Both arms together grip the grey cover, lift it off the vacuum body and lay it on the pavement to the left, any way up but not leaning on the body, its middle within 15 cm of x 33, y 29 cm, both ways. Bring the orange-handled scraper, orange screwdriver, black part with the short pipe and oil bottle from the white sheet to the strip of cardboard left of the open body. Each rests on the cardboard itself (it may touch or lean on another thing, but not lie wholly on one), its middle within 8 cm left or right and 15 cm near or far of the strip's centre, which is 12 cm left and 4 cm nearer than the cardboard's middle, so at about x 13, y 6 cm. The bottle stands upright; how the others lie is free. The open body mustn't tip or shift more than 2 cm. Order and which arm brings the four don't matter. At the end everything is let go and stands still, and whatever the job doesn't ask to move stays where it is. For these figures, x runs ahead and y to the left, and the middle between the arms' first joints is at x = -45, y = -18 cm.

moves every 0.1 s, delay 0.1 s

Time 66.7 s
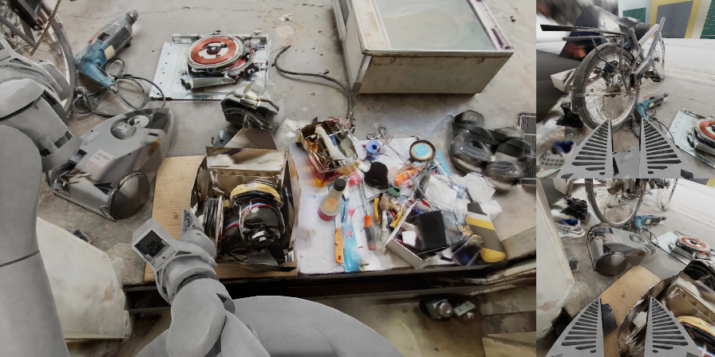C561 R453650306461567564575483564076e533596185 L389602363445542572580500560047e434590224

R564502499497515503493
R564503499497515503495
R564502500498515503493
R563503499498514504495
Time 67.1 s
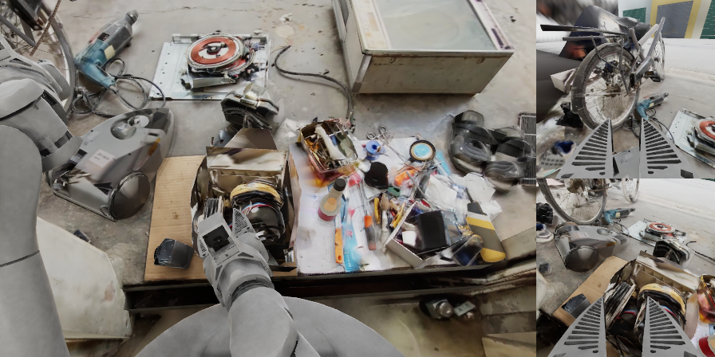C561 R480649307473567569588489546066e536596175 L389602363445542572580500560047e434590224

R562502499497514504493
R561501500498514504495
R560502500498514504493
R560503500498514504495
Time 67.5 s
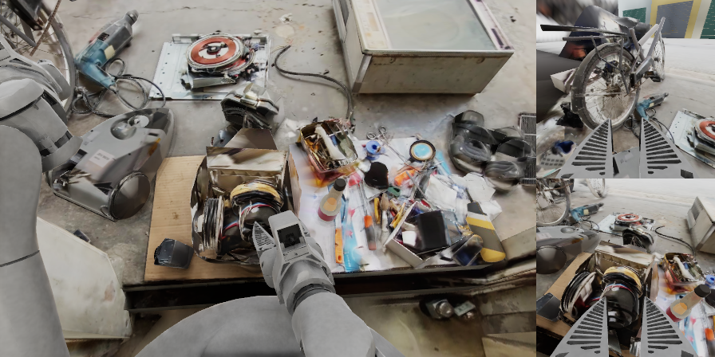C561 R508650308484568571596495526057e536595168 L389602363445542572580500560047e434590224

R558510501497515504495
R556519500495515503500
R550530500494514501500
R546539500492513500500
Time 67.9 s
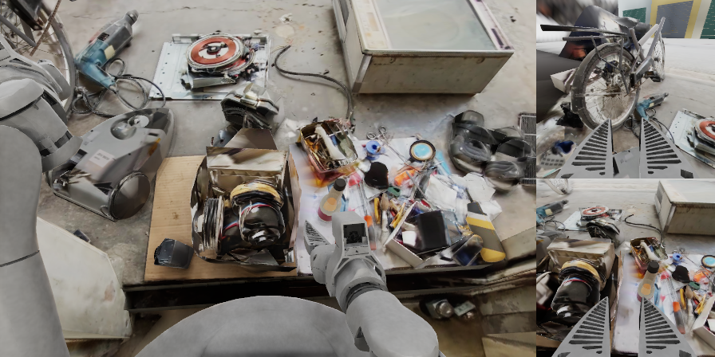C561 R533657308497572569600500505051e534594168 L389602363445542572580500560047e434590224

R539544503492512501500
R534545505492511501500
R518541508494506500495e505505527
R506536511495502501495e512507525
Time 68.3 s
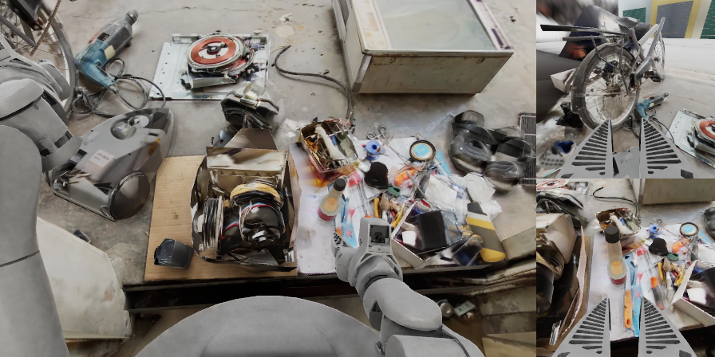C561 R549676307507580559599500489049e531594177 L389602363445542572580500560047e434590224

R507525509496500500500
R505513509
R501504506
R500500504
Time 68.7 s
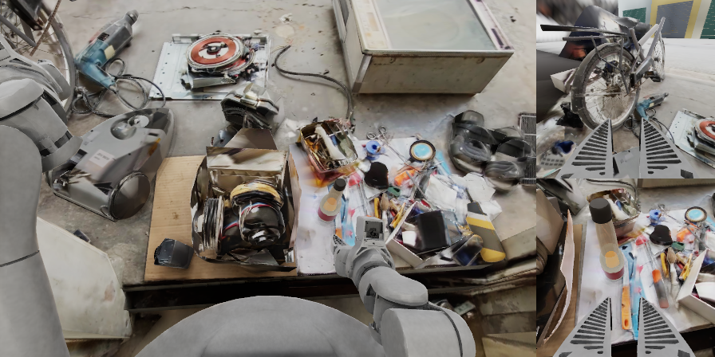C561 R551686309507583555599500488046e534596184 L389602363445542572580500560047e434590224

R500499503
R500499503
R500499503
R500498503
R500499502
hold
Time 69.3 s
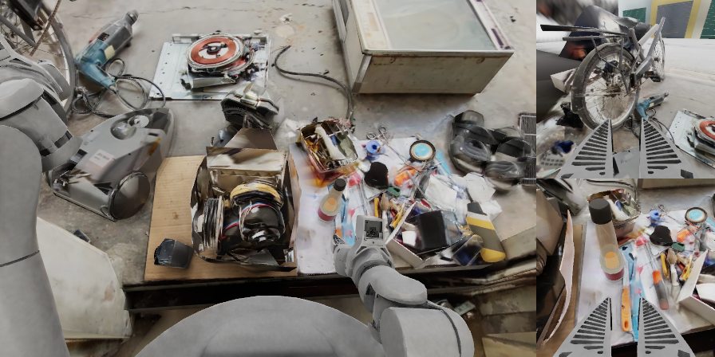C561 R551686310507583555599500488046e534596184 L389602363445542572580500560047e434590224

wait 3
R501508504499501500500
R502517509499502499500
R502525515500502499493
R502529518500502500493e507501522
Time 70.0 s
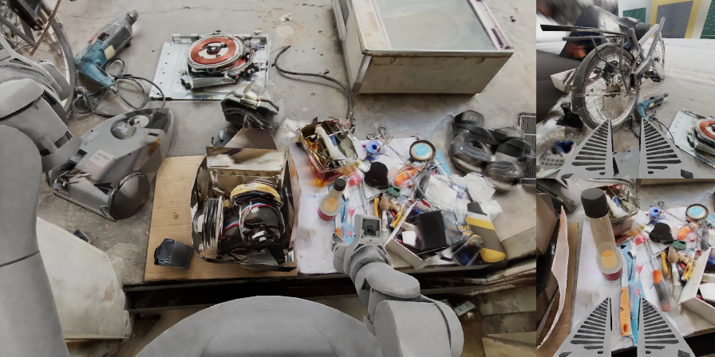C561 R552691312508583555599499486044e534596188 L389602363445542572580500560047e434590224

R502526517e511502521
R505521517
R503514513
R502509509
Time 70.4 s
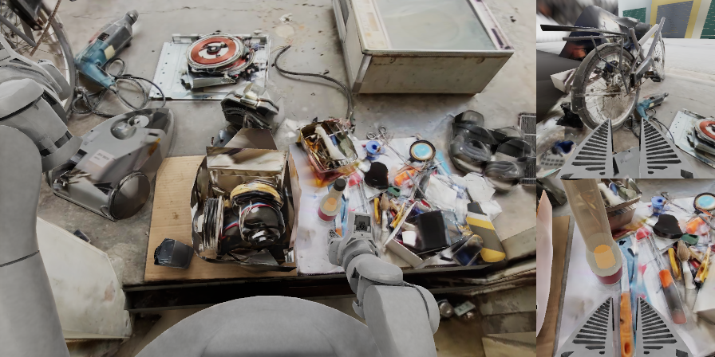C561 R552701318509584554599499485039e537596196 L389602363445542572580500560047e434590224

R502506506
R502505505e508502504
R501503503500500500461e507502502
R502500501500500499461
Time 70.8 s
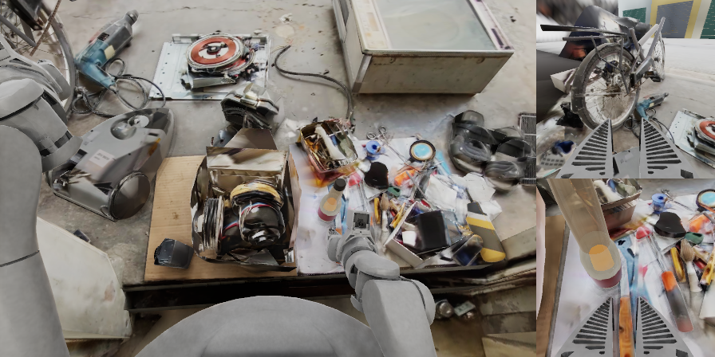C561 R553704320509584554599500485028e538596199 L389602363445542572580500560047e434590224

R499499500500500499483
R499500500500500499486
R499500500500500500486
R498499500500499500486
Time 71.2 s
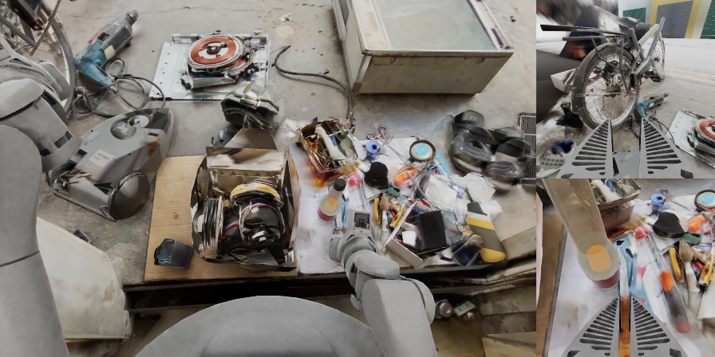C561 R553704320509584554599499484015e539596199 L389602363445542572580500560047e434590224

hold
hold
hold
hold
R504489500
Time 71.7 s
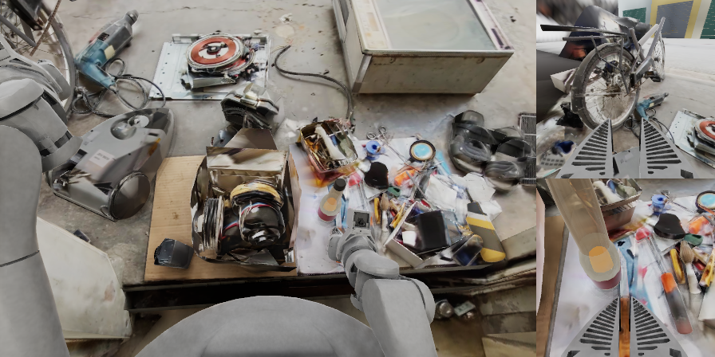C561 R553703321509583554599500485015e539596199 L389602363445542572580500560047e434590224

R508478500
R513461501501500500490
R517450502502500501490
R517445506505499503490 L509505496500502498500
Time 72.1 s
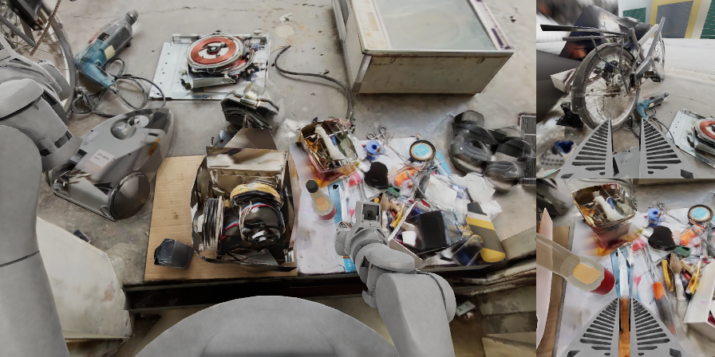C561 R556691322508583555599500486015e540597196 L389602363445542572580500560047e434590224

R516445509508497504490 L518509492501504496500
R516445511510496505490e526506487 L536520484501509491500
R517445512510496505490 L549527477501512488500
R507446513510496505490 L553531472501513487500
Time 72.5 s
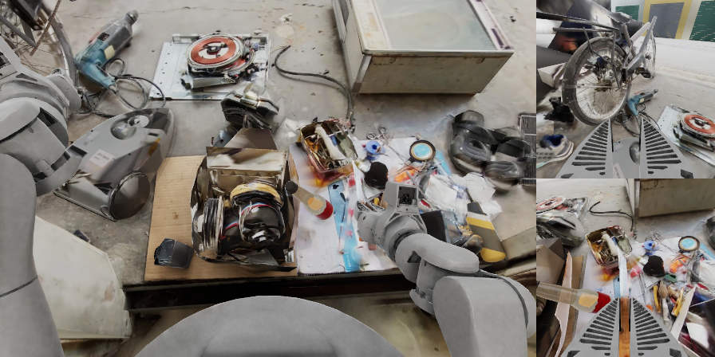C561 R561668326500576565599508491015e547599192 L399606359456545577584492553047e435593217

R494447515511495507490 L554532471500514487500
R472460514506495512490 L553532471500514487500
R458472514500495515490 L554531471501513487500
R446481515498495515490 L554531471501513487500
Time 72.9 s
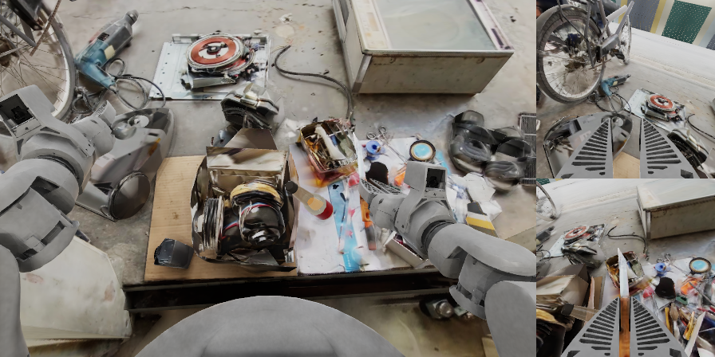C561 R554650332486568572598521499015e551600193 L421617348481549585590475535047e438599200

R444487514499496514490 L553529471501513487500
R439491512499496515490 L549528472499512487500
R437493510499495515490 L547526472497512488500
R437496508498494514490e492494517 L548524473496512488500
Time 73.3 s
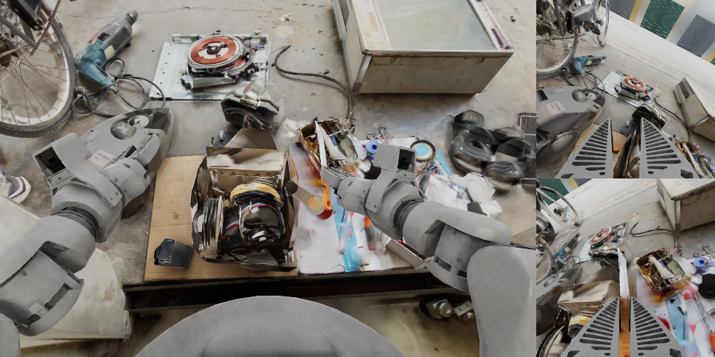C561 R532647336468565569591541504015e544597201 L443628338506550586589459518047e438600185

R438498508497493514490e496494519 L548524474495511487500e493499485
R443501507496493514490 L548523474494511487500e491498489
R440501506496493514490 L545525474494511488500
R445501505497493513490 L546523474494511488500
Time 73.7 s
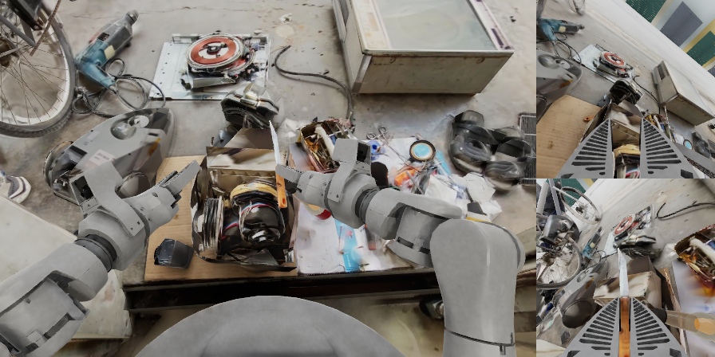C561 R506648338449561561581558510015e541595208 L463637327529553580582444507047e436600179

R452500505498494512490e503495517 L546523474494511488500
R469499505499496508490e506497512 L540519480495510489500e487498500
R486501505499498504490 L533518486496509491500e484498505
R493498504 L522515498498505495500
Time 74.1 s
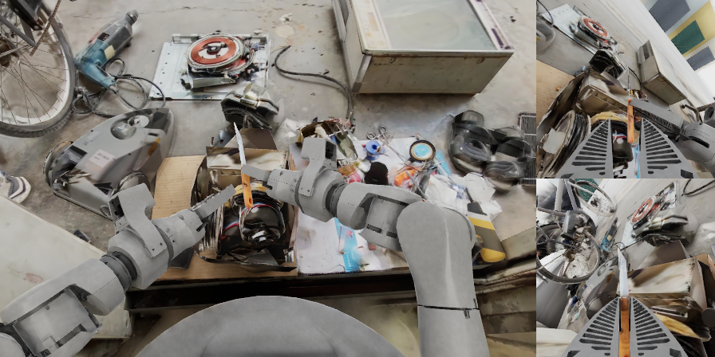C561 R489649338436555554571569514015e541593214 L480645318549552570573431500047e433599178

R496497503 L517511509
R498496502 L514510515
R499497502e507502498 L511511517
R499497502e508503498 L509508516
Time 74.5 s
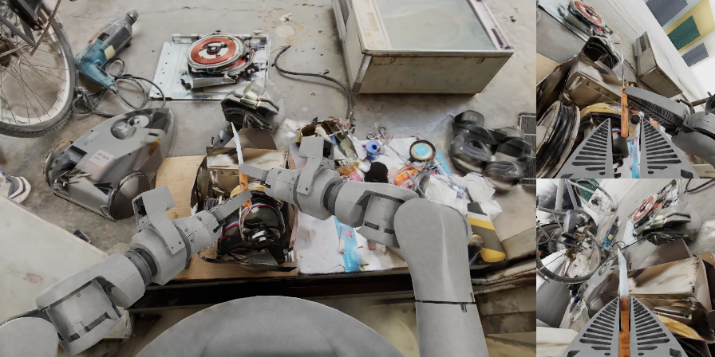C561 R488649339435554553570570514015e541593215 L488651320552552568571429499047e432599182

R504500503 L507505513
R499498501 L503502508500499500460
L501499504500499500460
L499500502500500501474e495499502
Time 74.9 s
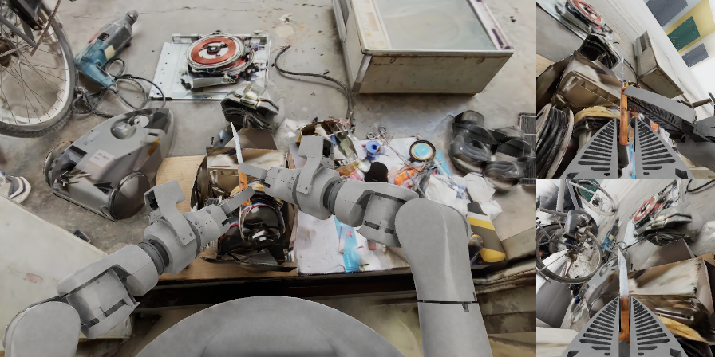C561 R488649339435554554570570514015e543593215 L490653324552552568570429500019e433600185

L500499502501500500490e494499502
L500499502501500500490
L500499501500500500490
hold
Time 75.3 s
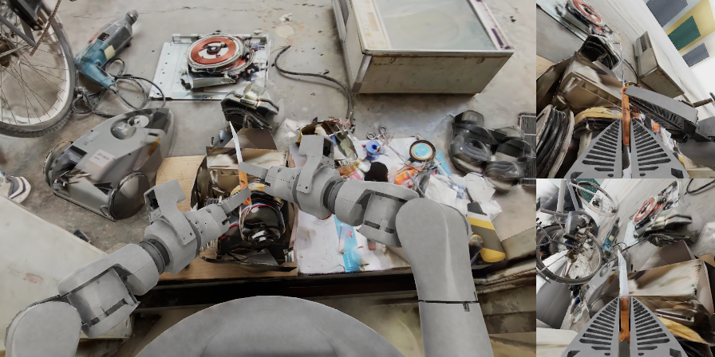C561 R488649340435554554570570514015e543593215 L490653324552552568571429499011e432599186

hold
hold
hold
hold
hold
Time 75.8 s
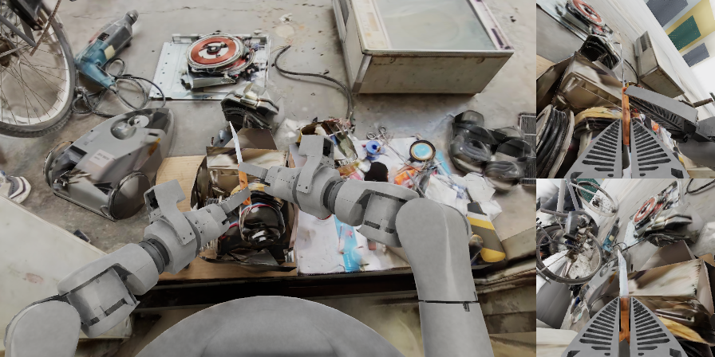C561 R488648340435554554570570514015e543593215 L490653324552552568571430499011e432599186

R500501499500500500526
R500501499500500500526
R500500499500500500520
hold
hold
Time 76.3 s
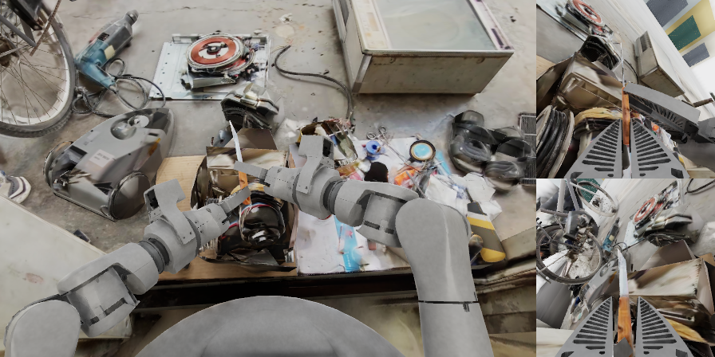C561 R488649339435554554570570514038e543593214 L490653324552552568571430499011e432599186

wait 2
R508494494501500501500
R516488488502500503500
R532485482505501502500 L490499503500499503490
R542484479508501500500 L480498505500498507490
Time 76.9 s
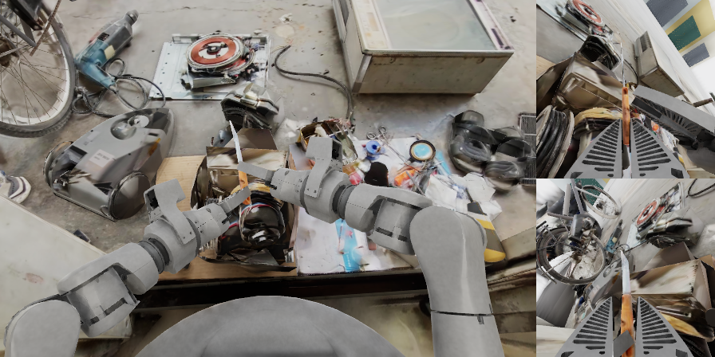C561 R492644336434550555568572516038e546595210 L489653324551552568571430500011e431599186

R551495485513503490500 L459496509500496514490
R557505495516505480500 L442496512500494520490
R558509497517505476500e532507454 L435494515500494522490
R561510499518505476500e533503455 L435493515500494523490
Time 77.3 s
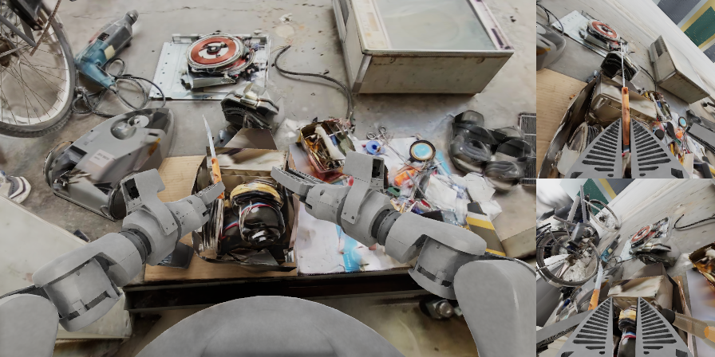C561 R512641332445549567579555526038e556600195 L471652328535561571584446505011e430599188

R564511498512505473500 L435497515500493523490
R562510495506505472500 L439501514500494523490
R557510497504505472500 L446515512499497521490e479493514
R553514496504505473500 L450526511497499518490
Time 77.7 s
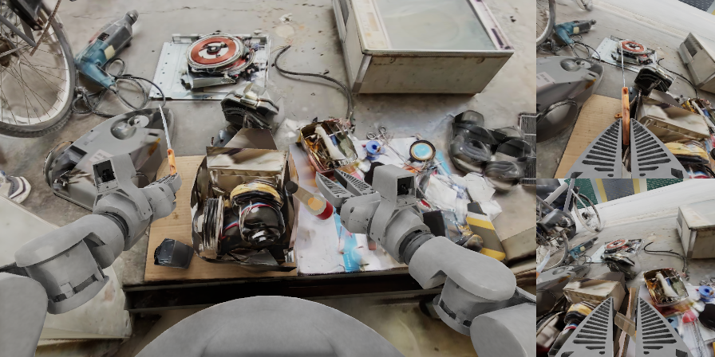C561 R537645332470554579595517525038e566600183 L447652334508569572596475513011e425597194

R550521498497508483500 L456543508494503514490
R549528500491511493500 L467554507493507510490
R549535504488513498500 L473560505493507509490
R544538506487513500500 L475561504493507508490
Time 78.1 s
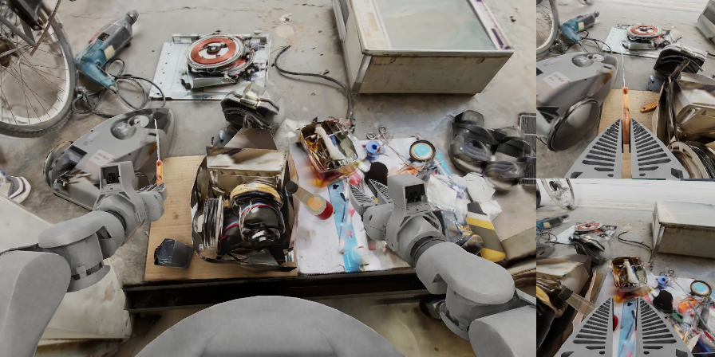C561 R557655331491564576599498513038e568600184 L433672336500575566599493508011e416593202

R538542506487512501500 L480555504493506507490
R534545506487511501500 L479548505494505507490
R522544505488507500505 L486535506496504505490
R511540505490502500505 L488525505498503504490
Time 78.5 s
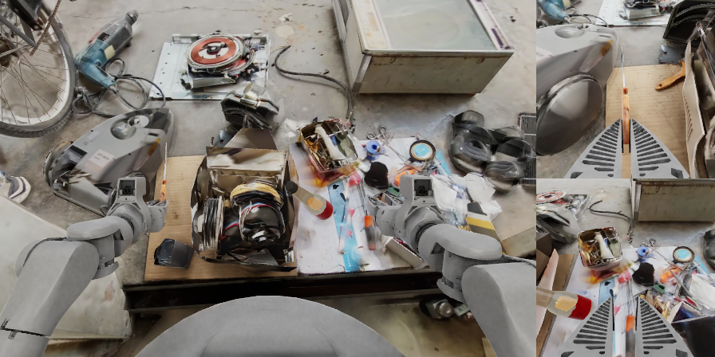C561 R572675331502578563600500498039e564599197 L427694336499581558600502499011e413588213

R505527504493500500500 L494518504
R506515505496500499500 L497516503
R503505505 L500513502
R503500504 L500511502
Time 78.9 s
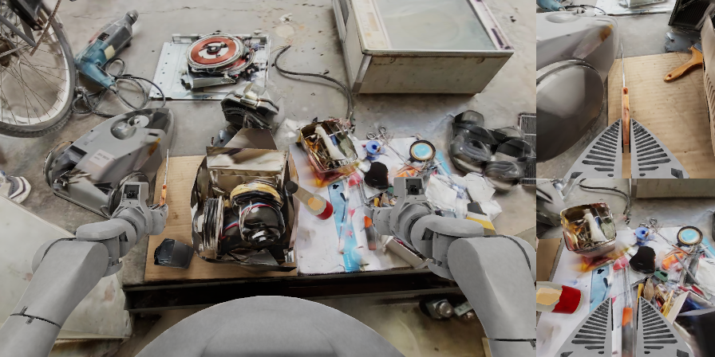C561 R573685331502583555600500497042e563598206 L424702337498582557600504497011e414586218

R502498503 L500506501500500500529
R502498502 L501501501500500500529
R502498502 L501499501500501500522
R502499502
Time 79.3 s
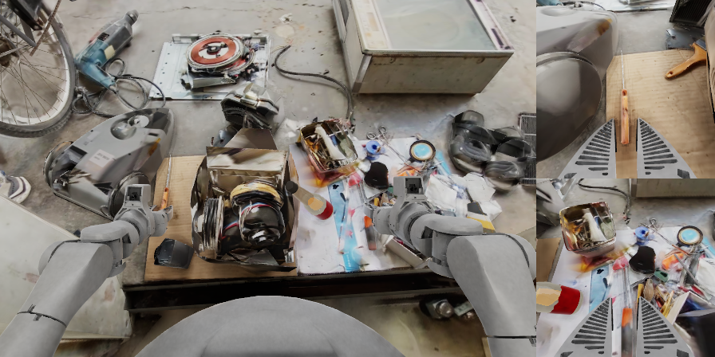C561 R573686332502584555600500497042e563598206 L425705337498582557600504498036e415586219

R501499502
hold
hold
hold
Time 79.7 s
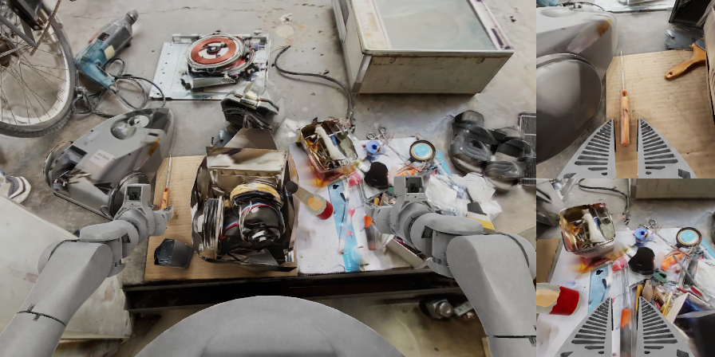C561 R574685332503583555600499497042e563597206 L425704337498582557600504497037e415586219

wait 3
R500509504500501501500 L500491500
R501518508 L500481500
R500526512501501500496 L501467497501499499500
R500530515 L504456495501498498500
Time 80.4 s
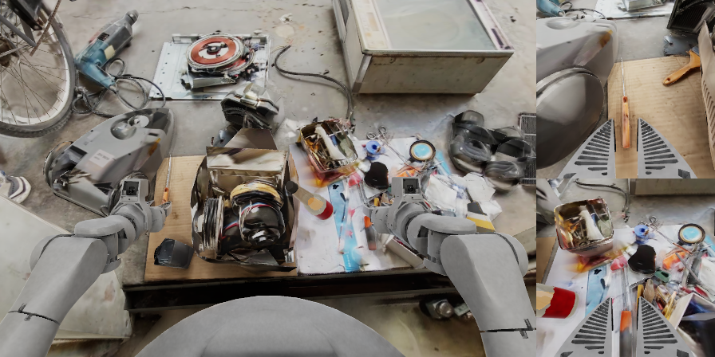C561 R574691334503583555600500496041e562597209 L424698338498581558600504497037e414587217

R500527515 L509452491504496495500
R501520516 L514453489506494493500
R500513513 L518457486506494492506
R500508510 L520456487506495491506
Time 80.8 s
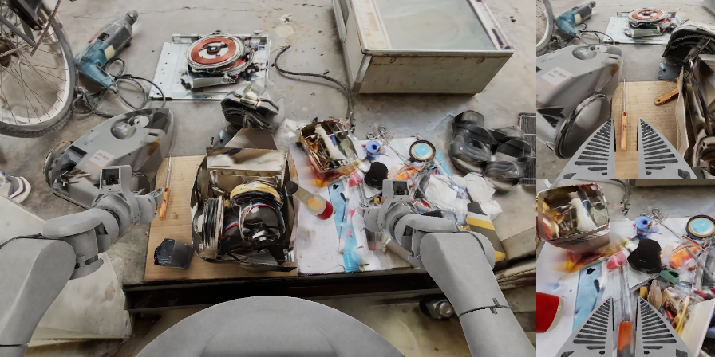C561 R574701339503583556600499496038e560594217 L427676337499577564600498504038e412590205

R500505507 L519455487507495491505
R500504506 L519455488507494492500e520514470
R499502503500500501461 L517462489505495493500e521512477
R500500501500500501461 L516468491505496493500
